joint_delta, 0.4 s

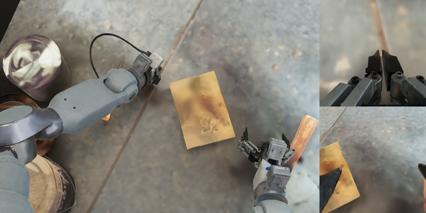R joints -90 69 23 115 21 -28 7, 427 -208 238, 81 12 -57, 14 -99 -1, 101. L joints 29 -65 39 -50 -58 15 -6, 590 151 12, 57 -22 -79, -36 -93 0, 4. Camera 136 3 1329, 24 8 -97, 31 -95 0

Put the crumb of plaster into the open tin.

L513566483368479545451496
